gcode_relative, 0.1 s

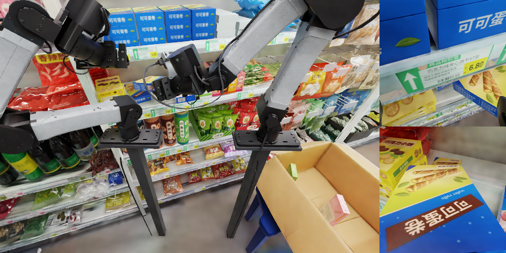R 130 125 130, 64 68 -35, 72 -69 -3, 80. L 110 275 223, 84 2 -54, 3 -100 1, 98. Camera -426 0 419, 76 4 -65, 4 -100 -2

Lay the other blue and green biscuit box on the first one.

T1 G91 G1 X4.8 Y2.5 Z-11.0 A-1.0 B-1.1 C-1.2 S74.1
T2 G91 G1 X0.0 Y0.0 Z0.0 A0.0 B0.0 C0.0 S98.2
